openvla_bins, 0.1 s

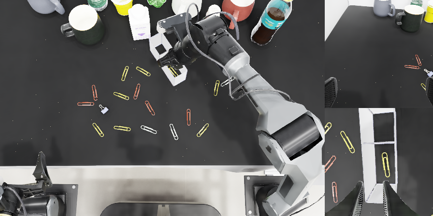R 37 -130 832, -27 10 96, 87 -40 29, 20. L -320 120 682, -9 -71 70, 99 -13 0, 99. Camera 893, 0 -24 -97

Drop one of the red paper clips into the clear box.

131 138 127 126 131 136 53 128 128 128 128 128 128 255
